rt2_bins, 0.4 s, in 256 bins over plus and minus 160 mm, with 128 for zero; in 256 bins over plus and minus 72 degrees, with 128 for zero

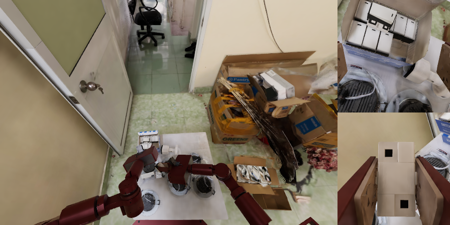R 447 38 157, 15 89 -42, 79 -37 -49, 21. L 529 121 173, 68 -5 -73, 28 -91 32, 64. Base. Camera 275 1 874, 57 0 -82, 0 -100 0

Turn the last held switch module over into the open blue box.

0 147 123 163 164 153 105 227 103 117 148 76 159 141 34 128 128 128
